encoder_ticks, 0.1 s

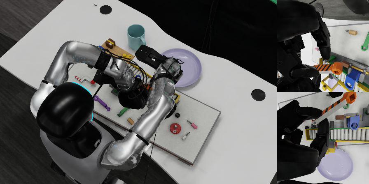R joints -105 -25 128 42 73 21 30, 343 -34 203, -61 30 -73, 79 31 -53, 7, tips -8 78 128, -6 95 127, -48 45 62. L joints -112 27 -104 1 71 -45 20, 302 -4 214, 85 -5 -52, 52 15 84, 28, tips 5 -70 131, 6 -103 130, -40 -46 63. Camera -286 -384 1383, 42 27 -86, 55 -84 0
853,1769,3499,2530,2879,2290,2388,7,-8,78,128,-6,95,127,-48,45,62,774,2356,862,2057,2858,1541,2278,28,5,-70,131,6,-103,130,-40,-46,63

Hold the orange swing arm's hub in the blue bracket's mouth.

853,1769,3499,2530,2879,2290,2388,0,-8,78,128,-6,96,127,-48,45,62,793,2397,888,2055,2734,1550,2196,35,5,-71,131,6,-102,130,-40,-46,63
